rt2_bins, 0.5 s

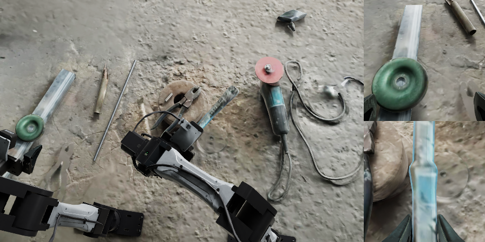R 251 34 105, 52 -34 -78, -53 -85 2, 25. L 181 505 105, 79 -21 -57, -25 -97 0, 97. Camera 47 17 1049, 27 4 -96, 15 -99 0

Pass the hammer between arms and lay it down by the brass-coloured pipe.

0 127 127 132 130 130 160 255 130 81 142 127 128 130 24
